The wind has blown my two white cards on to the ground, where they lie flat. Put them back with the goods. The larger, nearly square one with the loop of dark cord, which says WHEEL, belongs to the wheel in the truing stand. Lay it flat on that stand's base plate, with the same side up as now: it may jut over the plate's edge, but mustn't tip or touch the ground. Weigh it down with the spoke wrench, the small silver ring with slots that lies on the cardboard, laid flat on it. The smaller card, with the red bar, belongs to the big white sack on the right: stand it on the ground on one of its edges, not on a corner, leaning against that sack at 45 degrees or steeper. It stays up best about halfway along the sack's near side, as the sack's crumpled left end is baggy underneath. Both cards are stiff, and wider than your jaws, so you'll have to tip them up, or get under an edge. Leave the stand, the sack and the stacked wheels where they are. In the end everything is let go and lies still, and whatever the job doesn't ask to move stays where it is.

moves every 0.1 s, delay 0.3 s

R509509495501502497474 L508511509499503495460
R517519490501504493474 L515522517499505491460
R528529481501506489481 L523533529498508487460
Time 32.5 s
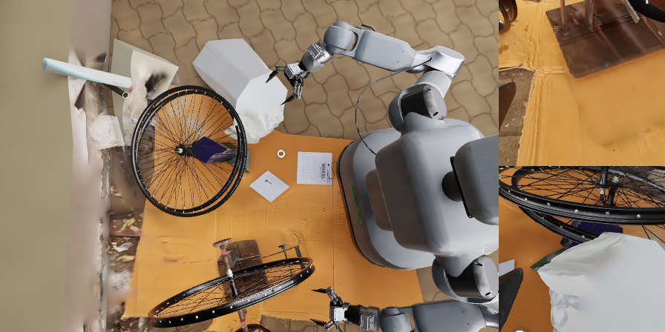C580 R523793370430558458446495584101e663754376 L559830177417556507509501600102e701750191

R533534477502507487495 L528540535497510484460
R536536473501506487500e524483487 L526539544498510484460
R535535473501506487500e521481491 L521536548498510485460
R537536474501507486500 L511528552499515491466
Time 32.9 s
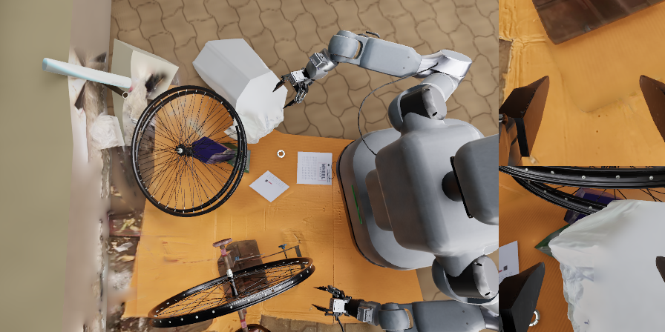C580 R531802367434567466453499588076e668753372 L566841184428568511517502598055e700748188

R536535474501507487500 L504521552500519496480
R536535474501507487500 L501518554501521499494
R536536474501507486500e492439555 L499516558501522500500
R542540474502505484500e479448556 L497515561501522500500
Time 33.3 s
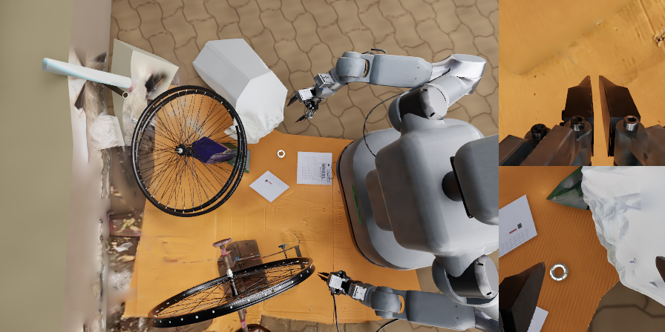C580 R546817358445580474463505593075e675746369 L574854204444580521536501593003e695751182

R542539474502506485500 L496514562501521501500
R538536475502507485500 L496514562501521501500
R536534475501507484500e460498534 L498515563502522501500
R529532478502507485500e457509529 L500516563503523501500
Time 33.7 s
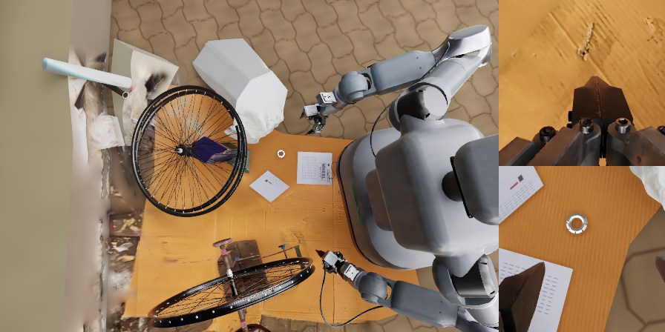C580 R558830351457588481475508596075e673731382 L573860224452580536560500580000e686756175

R526533482502507485500 L504519561503523501500
R523539480501505489500 L508520559504523501500
R521545479501504493500e480532497 L512521558505523501500
R519549478501504493500e478535494 L513522555504523501500
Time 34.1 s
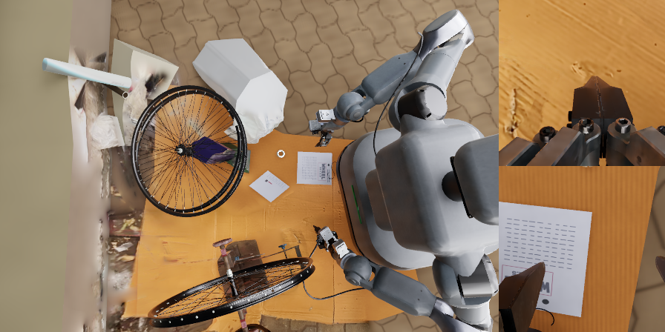C580 R574846341478597489490509599075e658732394 L573867253467578553585500553000e671769176

R516551481501503492500 L514523554504523501500
R510547483501504492500 L512520547504520501500
R508541487501504493500e481532487 L511518539503517500500
R503530490500503495500e476520497 L508514528502513500500
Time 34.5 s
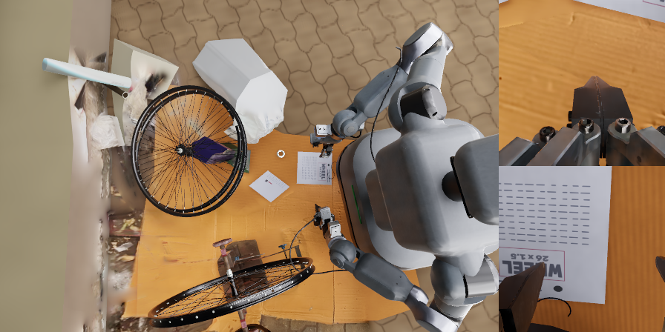C580 R581864333489599492498508600075e650745392 L578874277485573566598500522000e657779181

R503524495501502496500 L505511522502510500500
R502516496501502497500 L504508513501506500500
R503510496e482503505 L503506508500504500500
R501505499e482498510 L502503503
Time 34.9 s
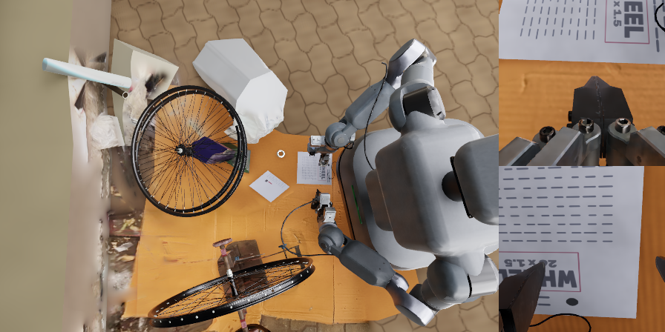C580 R584879328498600493503507600075e644757387 L582880292500570572600500499000e645785188

R500502502
hold
hold
hold
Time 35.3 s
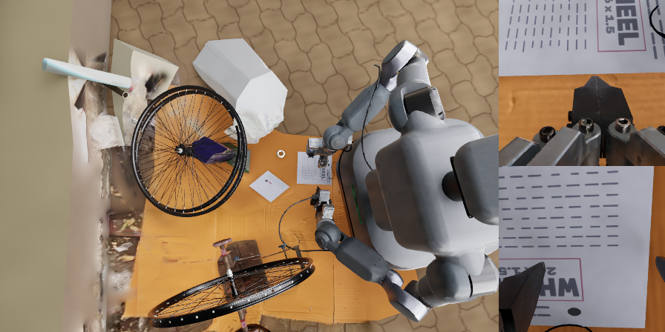C580 R585882327499600493505507600075e639759388 L583882295504570572600500495000e642787190

R501501501 L501502502
R502503502 L502503504
R503504502e483495510 L503504505
R503503502e478493513 L502503503
R501502502 L503503503
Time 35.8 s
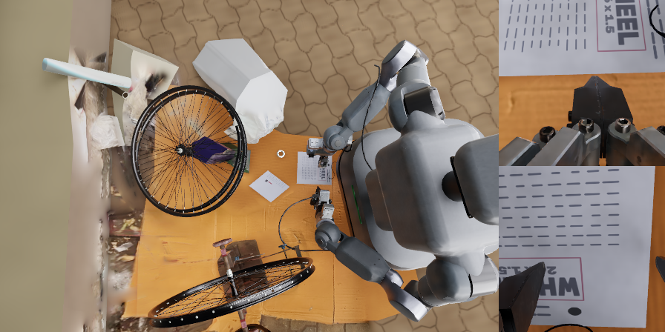C580 R585882327499600493505507600075e638759388 L583882296504570572600500494000e642787191

R502502501 L503504503
R503503502e487496507 L504504504
R502503502e483496508 L502503503
L501504502
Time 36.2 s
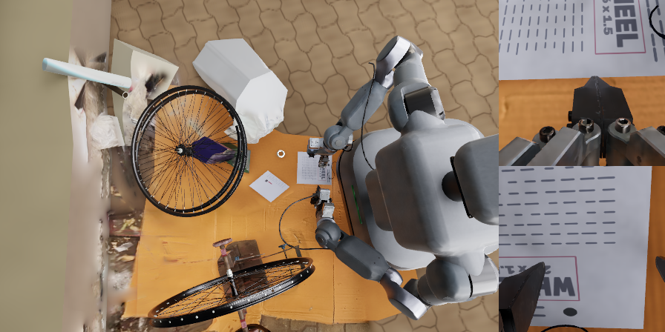C580 R586883328500600493505507600075e633757392 L584883297504570572600500494000e642787192

L500504501
L500505499
Re488497504 L499504499
Re486497505 L499505500
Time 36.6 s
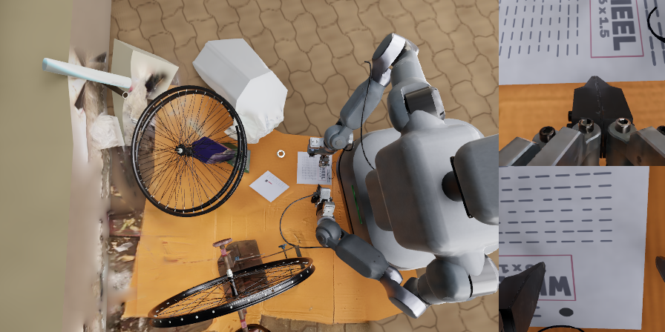C580 R586884328500600493505507600075e629756394 L585885298504570572600500494000e642788193

R500500500 L500500500
R500500500
hold
hold
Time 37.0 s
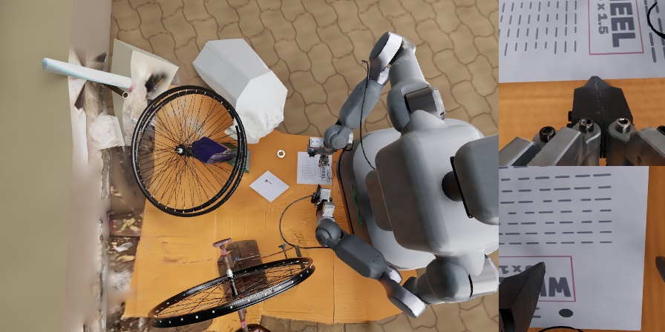C580 R586884328499600493505507600075e627755395 L585886298504569572600500494000e641788193

L500502499
L500504498
L500504498
L500503498
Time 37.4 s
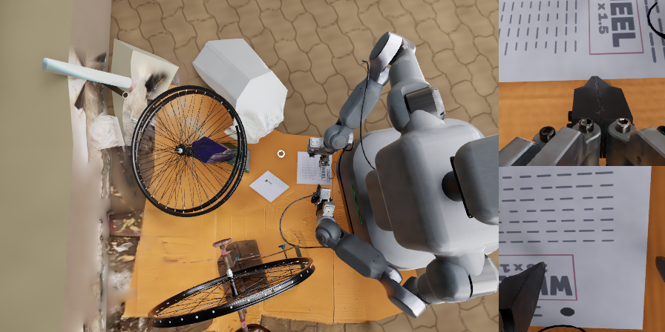C580 R586884328500600493505507600075e627755395 L585885298504569572600500494000e641788193

L500503498
L500503498
L500503498
L500503498
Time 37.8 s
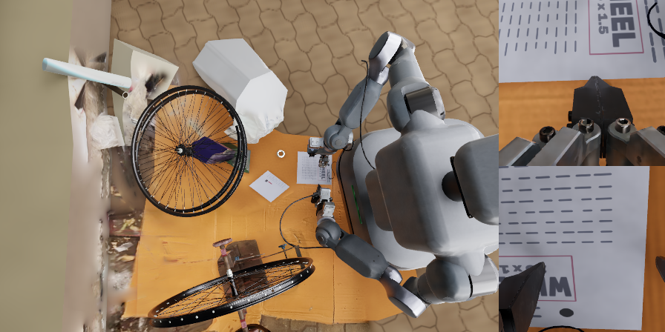C580 R586884328500600493505507600075e626755395 L585886298504569572600501494000e641788193

L500503498
L500503498
R500502500 L500503498
R501504500 L500503498
R501504500 L500503498
R500503499 L500503498
R499502499e492500501 L500503498
R500502499e491499502 L500503498
R500502501 L500503498
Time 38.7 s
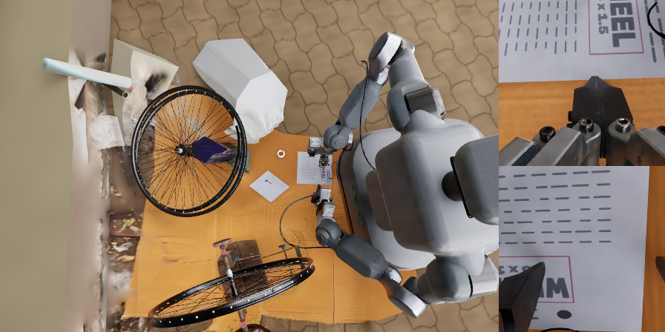C580 R586885328500600493505507600075e626755395 L585886298504569572600501494000e641788193

R500500500 L500503498
L500503498
R500499500 L500503498
R500498500 L500503498
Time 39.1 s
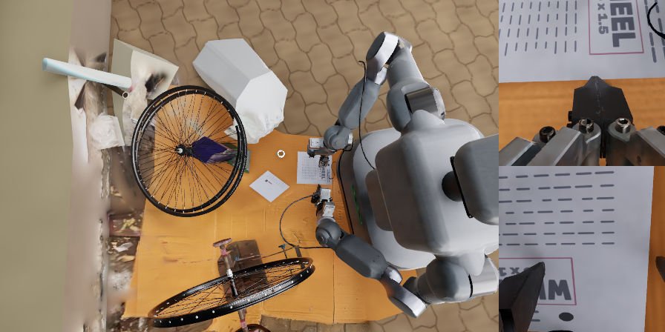C580 R586886328500600493505507600076e624755395 L585886298504569572600501494000e641788193

L500503498
L500503498
L500503498
L500503498
L500503498
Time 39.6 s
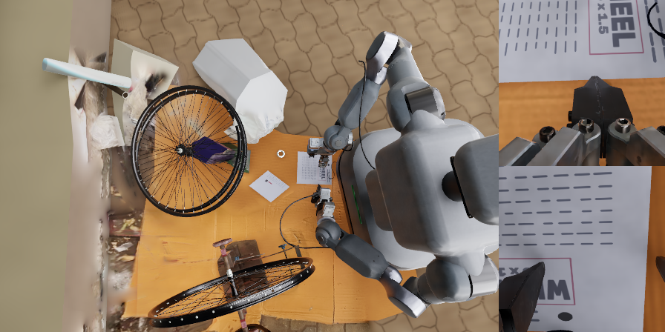C580 R586886328500600493505507600076e624755396 L585886298504569572600501494000e641788193

L500503498
L500503498
R500500500500500500461 L500503498
R500500500500500500461 L500503498
R500500500500500500471 L500503498
R500500494498500500489 L500503498
R500498491 L500503498
R500498491 L500503498
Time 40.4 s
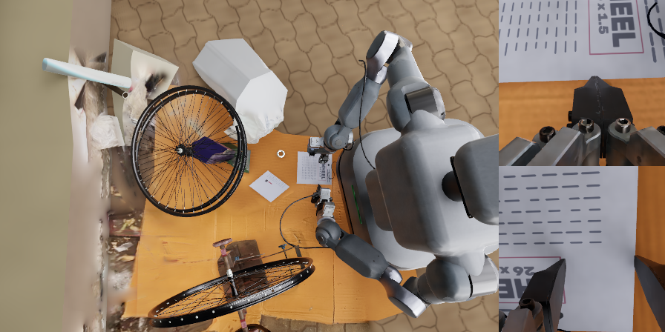C580 R586885330500600495504505600044e624754396 L585886298504569572600501494000e641788193

R500498491 L500503498
R500498491 L500503498
R500496491 L500503498
R500494491497500500500 L500503498
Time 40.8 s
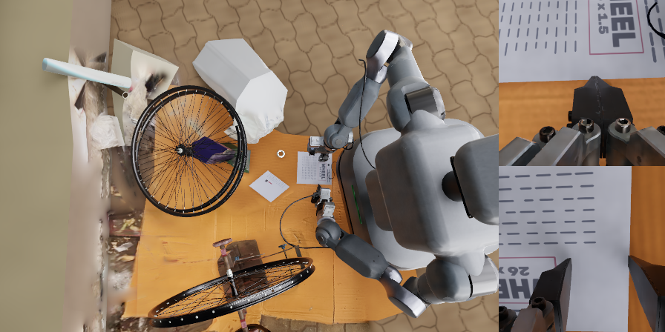C580 R587885331500600496504504600039e624754396 L585886298504569572600501494000e641788193

R500489490493500500500 L500503498
R500485490490500500500 L500503498
R500483490489500501500 L500503498
R500483489489500501500 L500503498
R500482489486500500500 L500503498
R500482488484500500500 L500503498
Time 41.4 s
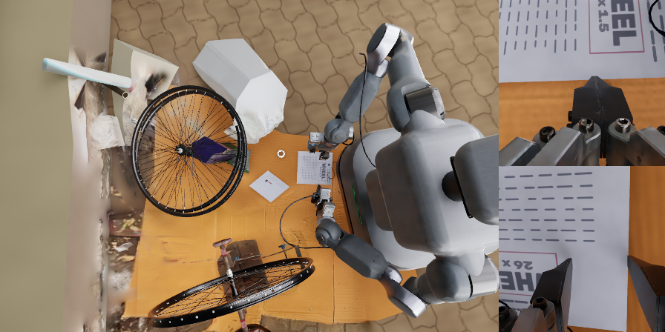C580 R587882331500599488504512599039e622748400 L585886298504569572600501494000e641788193

R500483489483501501500 L500503499
R500485489482501501500 L500503499
R500487489483500501500 L500503499
R500488490483500500500 L500503499
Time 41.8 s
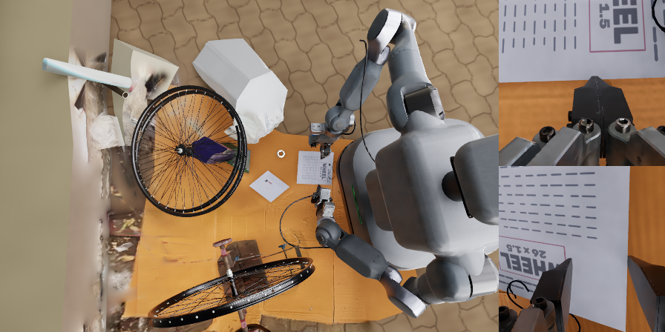C580 R586876330499596471504529596039e619737406 L585886298504569572600500494000e641788193

R500488490483500500500 L500503499
R500489495484501501500 L500503499
R501490496484501501500 L500503499
R502496505487500500500 L500503499
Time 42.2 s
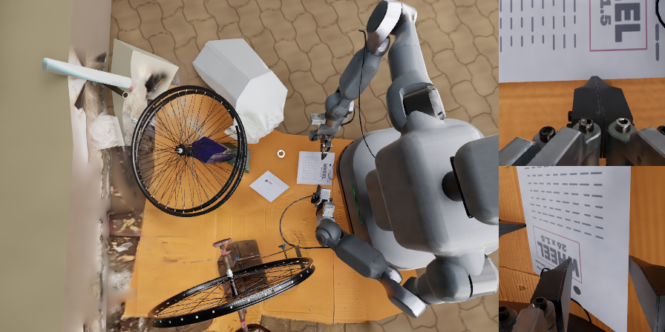C580 R586871328498586449504551586038e616731408 L585886298504569572600500494000e641788193

R501497506487500500500 L500503499
R501496504486500500500 L500503499
R501497504487500500500 L500503499
R501497504487500500500 L500503499
